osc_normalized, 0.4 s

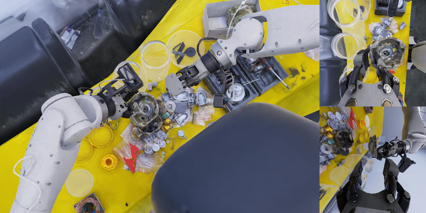R 331 -94 224, 2 93 -37, 3 37 93, 61. L 374 9 190, 0 -64 -77, -100 -6 5, 11. Camera 198 37 979, 15 -10 -98, -55 -84 0

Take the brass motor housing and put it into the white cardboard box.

[0.016, 0.229, -0.095, 0.029, -0.039, 0.049, 0.01, -0.001, -0.001, -0.003, 0.000, 0.000, 0.000, 1.00]
